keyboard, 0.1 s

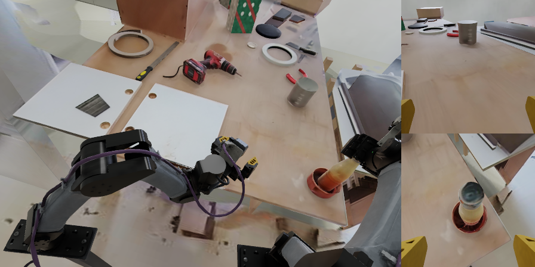R 493 437 304, 46 72 51, 74 1 -68, 72. L 204 578 400, 68 4 73, 74 -1 -68, 92. Camera 706, 10 78 62, 99 -13 0

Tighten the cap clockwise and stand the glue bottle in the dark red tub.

-
